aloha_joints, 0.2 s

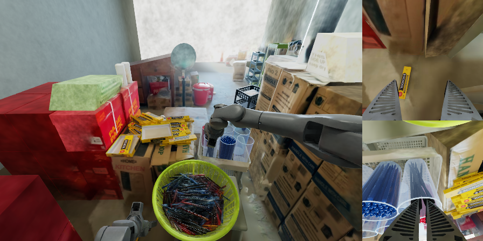R joints 23 -32 -89 -75 -55 13 55, 758 -145 125, 63 -6 -78, 26 96 13, 15. L joints 68 0 0 -102 1 54 0, 428 231 -183, 50 0 -86, 0 -100 0, 119. Base. Camera 38 26 670, 86 1 -51, 0 -100 -1
[1.184, -0.004, -0.004, -1.775, 0.010, 0.937, -0.004, 0.99, 0.409, -0.563, -1.550, -1.304, -0.959, 0.219, 0.966, 0.12, 0.000, 0.000, 0.000]

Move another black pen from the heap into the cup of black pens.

[1.184, -0.004, -0.004, -1.775, 0.010, 0.937, -0.004, 0.99, 0.422, -0.627, -1.521, -1.438, -0.912, 0.205, 1.050, 0.18, 0.000, 0.000, 0.000]
